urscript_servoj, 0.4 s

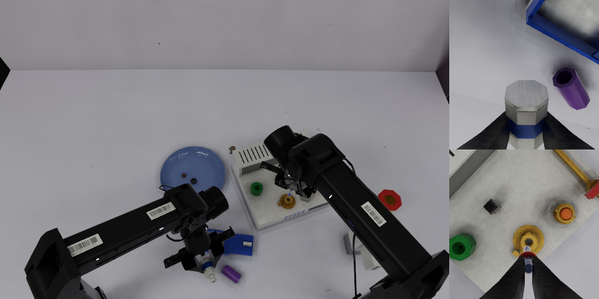R joints 32 95 94 -80 14 56, 294 -163 159, 26 -11 -96, -42 -91 -1, 7. L joints -51 96 71 -70 26 -76, 112 43 67, -39 -21 -90, 45 -89 2, 28. Camera -45 -5 877, 52 2 -85, 2 -100 -1
servoj([0.5621, 1.6502, 1.6470, -1.4035, 0.2488, 0.9857]) # right
rq_move(235) # right
servoj([-0.8896, 1.6767, 1.2316, -1.2218, 0.4537, -1.3281]) # left
rq_move(174) # left

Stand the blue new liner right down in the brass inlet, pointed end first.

servoj([0.5634, 1.6523, 1.6468, -1.4072, 0.2555, 0.9993]) # right
rq_move(255) # right
servoj([-1.0004, 1.5862, 1.0515, -1.0953, 0.2023, -1.3063]) # left
rq_move(208) # left
